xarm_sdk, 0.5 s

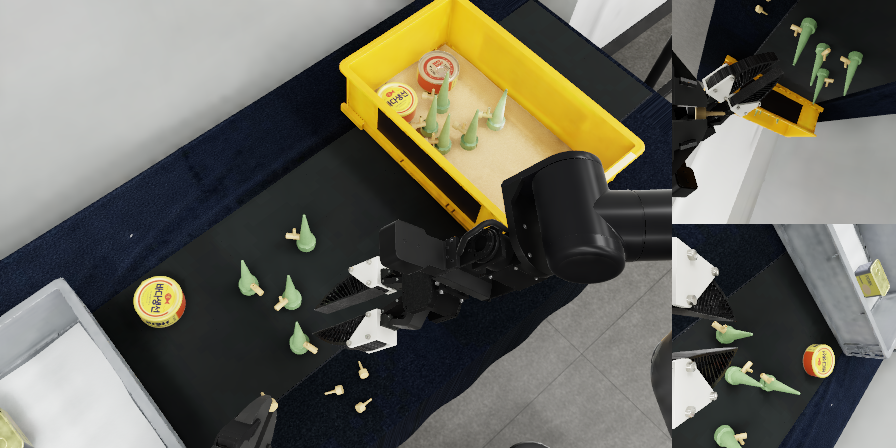R 458 15 106, 44 50 -75, 75 -66 -1, 31. L 372 169 268, 42 -86 -31, 42 -12 90, 11. Camera 172 233 1117, 35 -29 -89, -64 -77 0
right.set_servo_cartesian([458.3, 15.0, 106.5, -179.5, -41.8, 48.1])
right.set_gripper_position(319)
left.set_servo_cartesian([372.2, 169.1, 267.9, 108.8, 18.1, 32.0])
left.set_gripper_position(116)

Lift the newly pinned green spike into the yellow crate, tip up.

right.set_servo_cartesian([462.0, 19.9, 101.0, -179.7, -41.9, 48.4])
right.set_gripper_position(321)
left.set_servo_cartesian([371.3, 173.2, 272.0, 108.4, 21.4, 33.3])
left.set_gripper_position(0)
